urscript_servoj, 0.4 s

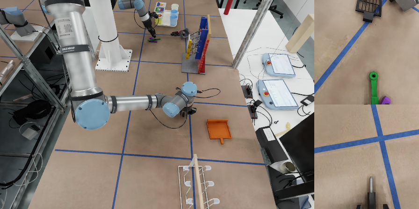R joints 59 -79 79 -52 131 -32, 553 -522 31, 6 16 -98, 98 -19 3, 35. L joints -10 -91 -119 -106 -73 -115, 303 293 50, 39 3 -92, 51 -84 19, 28. Camera 403 -1124 972, -2 58 -82, 100 6 1
servoj([1.0256, -1.3786, 1.3861, -0.9065, 2.2809, -0.5572]) # right
rq_move(152) # right
servoj([-0.1813, -1.5955, -2.0781, -1.8559, -1.2725, -2.0157]) # left
rq_move(173) # left

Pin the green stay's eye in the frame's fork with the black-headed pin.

servoj([1.0026, -1.3622, 1.3430, -0.8641, 2.2659, -0.5332]) # right
rq_move(255) # right
servoj([-0.2007, -1.6188, -2.0188, -1.8938, -1.2914, -1.9980]) # left
rq_move(175) # left
